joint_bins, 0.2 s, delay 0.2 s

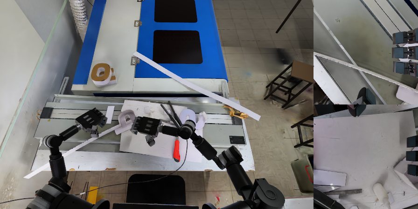R joints 147 -76 -134 -68 67 46 -33, 401 64 121, -9 -29 -95, -82 -52 24, 114, tips -111 -42 144, -160 -171 130, -135 -194 129, -110 -214 121. L joints -70 -54 -146 113 -81 -72 -132, 445 416 92, -31 22 -93, 95 9 -30, 70, tips -113 57 137, -128 136 136, -102 155 135, -78 173 128. Camera 34 2 1273, 47 1 -88, 3 -100 1

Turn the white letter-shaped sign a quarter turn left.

done
